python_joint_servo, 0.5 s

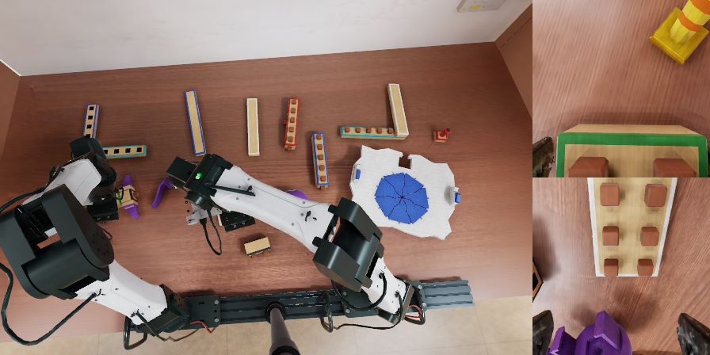R joints 57 126 111 -79 9 -43, 240 83 95, 8 -16 -98, 98 20 5, 76. L joints 26 112 65 -38 -30 -78, 277 475 18, -16 48 -86, 96 27 -3, 77. Camera 72 31 786, 32 -2 -95, -7 -100 0
right.servo_j([0.995, 2.207, 1.939, -1.387, 0.152, -0.751])
right.gripper.move(0.076)
left.servo_j([0.445, 1.953, 1.135, -0.670, -0.518, -1.367])
left.gripper.move(0.077)

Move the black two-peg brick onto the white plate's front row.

right.servo_j([1.096, 1.818, 1.403, -1.124, -0.018, -0.687])
right.gripper.move(0.069)
left.servo_j([0.421, 1.850, 1.254, -0.878, -0.522, -1.409])
left.gripper.move(0.078)
